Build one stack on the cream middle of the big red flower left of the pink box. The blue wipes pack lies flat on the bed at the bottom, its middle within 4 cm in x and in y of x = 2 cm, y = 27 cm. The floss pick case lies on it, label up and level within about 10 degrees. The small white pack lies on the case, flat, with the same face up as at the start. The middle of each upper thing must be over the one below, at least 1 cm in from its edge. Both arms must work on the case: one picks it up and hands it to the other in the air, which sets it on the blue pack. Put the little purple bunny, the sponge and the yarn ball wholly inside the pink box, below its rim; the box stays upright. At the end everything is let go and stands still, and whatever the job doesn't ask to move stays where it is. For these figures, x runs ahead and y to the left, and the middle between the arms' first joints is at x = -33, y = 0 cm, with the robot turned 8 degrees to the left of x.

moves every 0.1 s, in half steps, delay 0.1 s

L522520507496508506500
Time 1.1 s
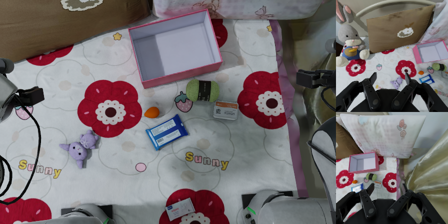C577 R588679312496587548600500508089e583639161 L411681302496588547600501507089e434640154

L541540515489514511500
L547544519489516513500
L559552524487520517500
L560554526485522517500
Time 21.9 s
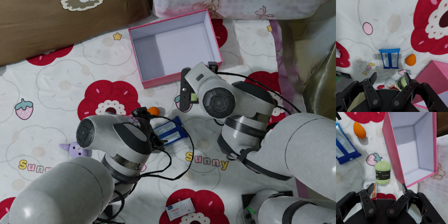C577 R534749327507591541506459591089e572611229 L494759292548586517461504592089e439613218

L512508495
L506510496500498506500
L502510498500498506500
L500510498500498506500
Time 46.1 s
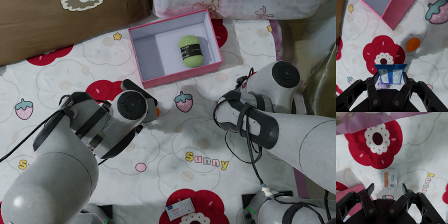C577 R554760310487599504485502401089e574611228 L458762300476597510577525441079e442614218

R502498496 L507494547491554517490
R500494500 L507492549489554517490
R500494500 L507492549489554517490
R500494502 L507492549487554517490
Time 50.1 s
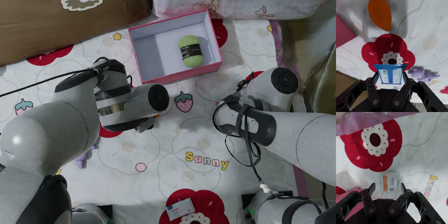C577 R555765309488599505484503401084e575611234 L448767311450585513483505402079e436618242

R498570502 L514558503494498496490
R496554506 L512546505
R493538510 L512534505
R495532510 L510526503
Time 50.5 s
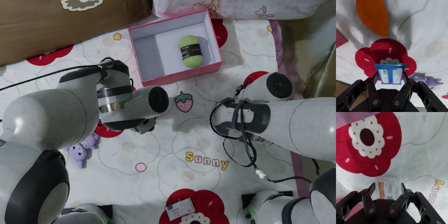C577 R555774308488599503483501401084e575614245 L448774310451586511483503401079e434621250

R497526508 L510522503
R497524508 L508518503
R500522506 L508516501
R500522506 L508516501
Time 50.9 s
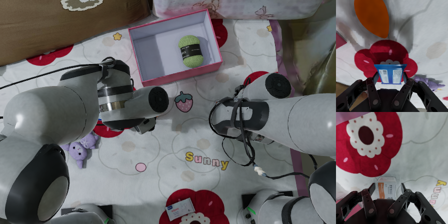C577 R555775308488599503483501401084e575614248 L449775310451586511483503401079e434622252

R500520506502498500491 L508514501498500500514
R502520506502498500491 L508514501498500500511
R502520504502500500482 L506510500498500500511
R502516504500500500490 L502506500498500500507
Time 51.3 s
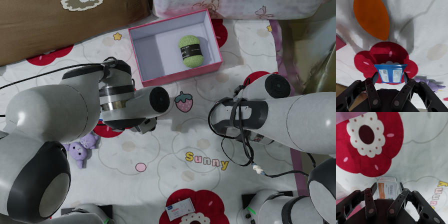C577 R555776309488599504484502401074e575615249 L449777310451587511483503401086e434623253

R502510502500500500482
R502504502500500500491
R502498502500500500474 L498466500
R502496500500500500479 L500436498
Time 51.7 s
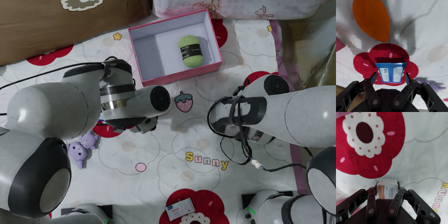C577 R555778309488599504483502401058e576616253 L450778311451587510484502401089e434623254

R502496498500500500480 L500420498
R502496498500500500480 L502398494500500496500
R502496498 L503384492502500494500
R502496498 L499392486503500492500
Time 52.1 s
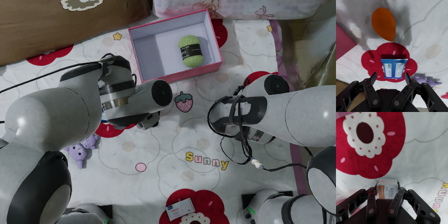C577 R555778309488599504483502401058e576616253 L452770312453588510485502401089e436620248

R502488498 L497404482505498478500
R502482498 L499420480506494464500
R494448498 L499428482507492452494
R488416499 L495428488509490450494
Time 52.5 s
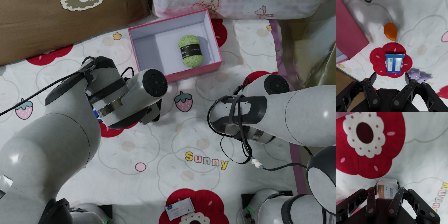C577 R555778309488599504483502401058e576616251 L456758312463593508488504401089e439615231

R468398502500496500490 L495432492511492455495
R454392503502494498490 L503436492511492459500
R442398500502494498490 L509442491511492461500
R430416493500492496490 L515444491510492463500
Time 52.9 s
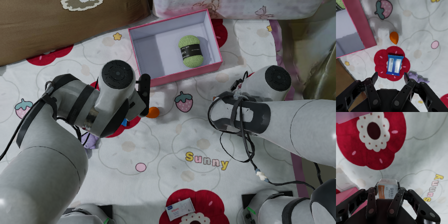C577 R550767311486599504486502401058e575612240 L456749311485599507496507400084e439613216

R420430491498490498490 L514446493508494462500
R418440491498488498490 L514446495508494462500
R416448495498488498490 L514444495506492462500
R416452497498488498490 L515444491506492462500
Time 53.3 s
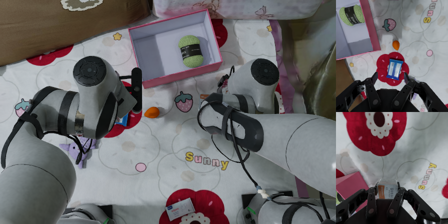C577 R538758312485599503493502400058e572611230 L459743312503600508502508400084e437613209

R414454498498490498490 L517442489505492460500
R440464496498494496490 L513454489506496470500
R440464498496494496490 L513452487504496470500
R436464498496492496490 L517450487504494468500
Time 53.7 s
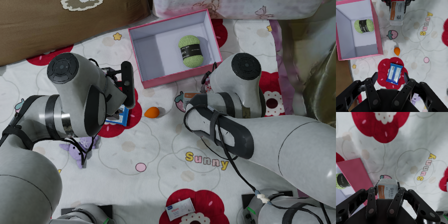C577 R526752312484599502499502400058e571611229 L461737312518598509508508401084e433613205

R422460501496490498490 L519444489502494462500
R438468500498494498490 L515452491504496470500
R434470500496494498490 L516448495504496468500
R430472499496492498490 L522444495504494464500
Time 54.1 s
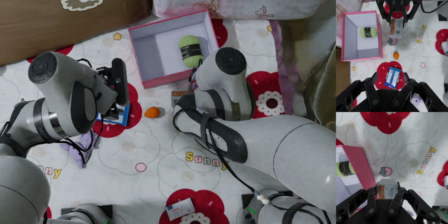C577 R516747313483599502504502400058e570611228 L463733311530595508512505401084e430614202

R418470503494492498490 L526438498505492460500
R436478502494494498490 L520448499506494468500
R432478504494494498490 L518448501506496470500
R432478504494494498490 L520448501506496470500
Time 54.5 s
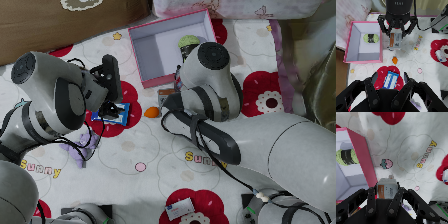C577 R506743313483598501510502400058e569611230 L465728310543590508516501401084e428614200

R428476503496492498490 L520448501506496468500
R434478504496494498490 L518452503506496472500
R444482502496496498490 L514460503507498478500
R456486501496496496490 L512466503507498484500
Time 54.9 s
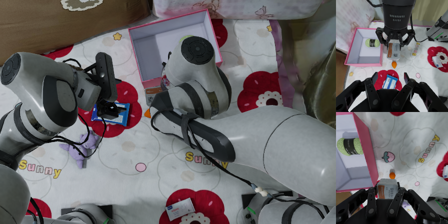C577 R496739314481598500514502401058e569612233 L466725310551585508518498402084e426614199

R464488502496498496490 L512470503509498489500
R468490502496498496490 L512472503509500489500
R474492500496500496490 L510474503509498489500
R476492500496500496490 L510474503509498489500
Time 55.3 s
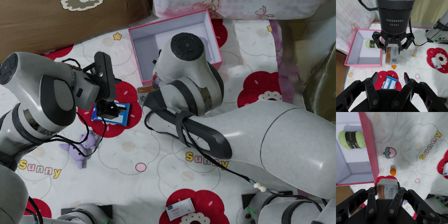C577 R490737314481598499517502401058e568612236 L467724310553584508518497402084e426614199

R478494499496500494490 L506478502507498492500
R478494499496500494490 L502486498504500494500
R480494499496500494490 L500494496
R486496499496500496490 L496502496
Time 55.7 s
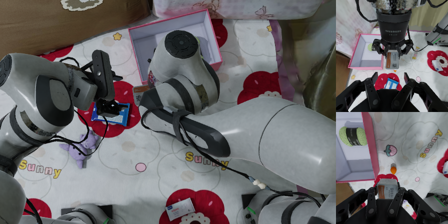C577 R487736314481598498518502402058e568613237 L468720311556582510519500402084e425615197

R492498499496502496490 L496506496
R496500500496502494490 L498506498
R498500498498502494490 L498504500
R498498498498502494490
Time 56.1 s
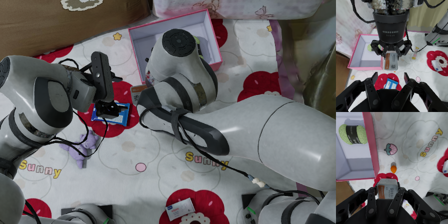C577 R486736315481598498519501402058e568613238 L468721310557581510518499402084e425615196

R498498498498502494490
hold
hold
hold
